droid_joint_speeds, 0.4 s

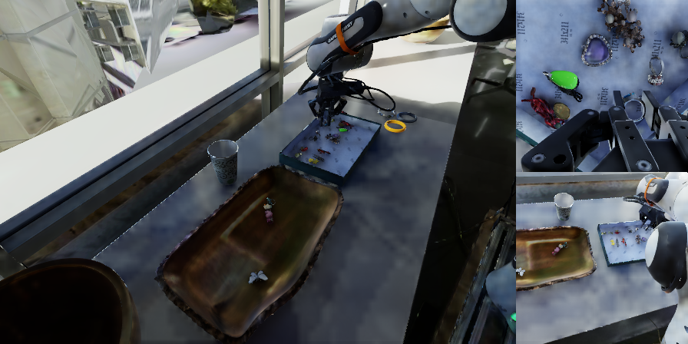R joints -5 37 -16 -93 12 129 15, 651 -220 40, -2 1 -100, 66 75 -1, 24. Camera 203 568 574, 54 -53 -66, -72 -69 -4

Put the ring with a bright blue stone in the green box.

[-0.01, 0.04, 0.01, 0.00, 0.01, 0.04, -0.01, 1.00]
